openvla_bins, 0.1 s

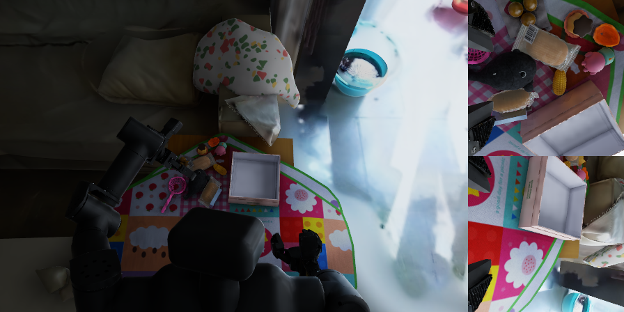R 188 251 1200, -14 -44 89, 99 -11 10, 82. L -173 65 1312, 49 46 74, 68 33 -65, 63. Camera 1307, 1 -44 -90

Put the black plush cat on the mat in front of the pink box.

128 128 128 128 128 128 255 126 128 129 126 128 122 252
